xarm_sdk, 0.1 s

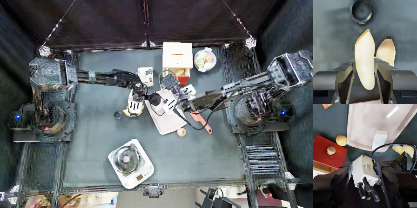R 45 -94 150, 47 28 -84, -60 80 -6, 43. L 32 87 25, -29 14 -95, 95 -6 -30, 22. Camera -284 -14 951, 36 -1 -93, -5 -100 0
right.set_servo_cartesian([45.3, -94.3, 150.1, -175.8, 32.8, -141.1])
right.set_gripper_position(603)
left.set_servo_cartesian([32.2, 87.3, 24.5, -162.4, -6.6, 84.6])
left.set_gripper_position(312)

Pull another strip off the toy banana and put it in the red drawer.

right.set_servo_cartesian([-0.5, -44.0, 131.5, -172.4, 35.0, -129.3])
right.set_gripper_position(620)
left.set_servo_cartesian([35.3, 85.4, 33.8, -163.1, -6.0, 85.1])
left.set_gripper_position(166)
